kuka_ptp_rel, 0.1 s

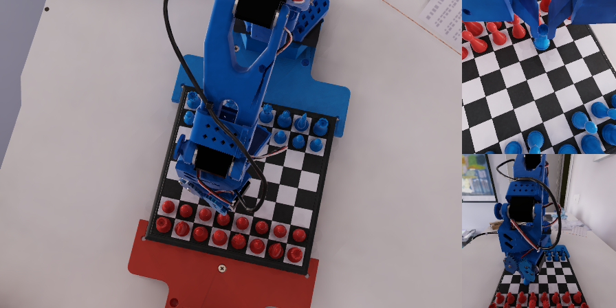R joints 8 25 14 51 76, 217 -21 37, 2 0 -100, -43 -90 -1, 5. Camera 329 11 701, -23 -5 -97, -20 98 0

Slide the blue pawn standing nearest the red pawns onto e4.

GRIP(0.8)
